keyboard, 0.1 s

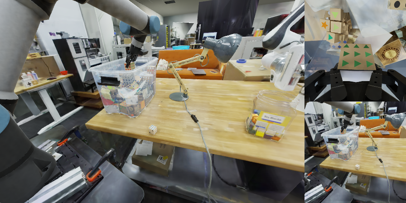R -184 172 900, -49 85 19, -35 1 -94, 46. Camera 420, -3 48 87, 100 6 0

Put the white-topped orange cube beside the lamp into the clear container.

> f2 x40
